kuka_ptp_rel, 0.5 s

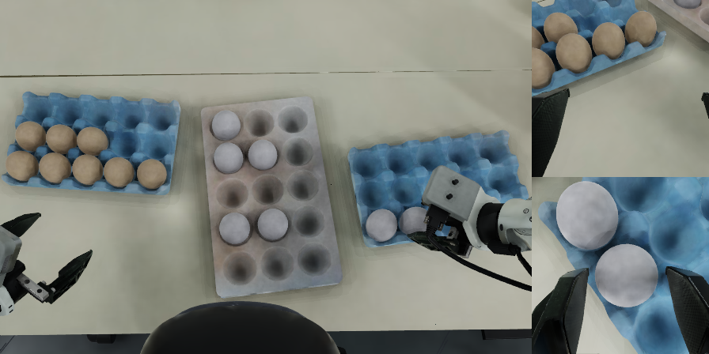R joints -33 -88 39 -4 50 16 47, 257 -212 48, 27 53 -81, 88 -47 -2, 47. L joints 20 127 -56 -18 -96 -68 -27, 213 254 101, 74 -48 -47, -54 -84 1, 81. Camera 65 -3 725, 35 0 -94, 1 -100 0

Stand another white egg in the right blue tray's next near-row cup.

R: PTP_REL {A1 -2.09, A2 -4.04, A3 -1.83, A4 -1.32, A5 2.95, A6 2.31, A7 2.87}
R: GRIP(45.9)
L: GRIP(81.7)
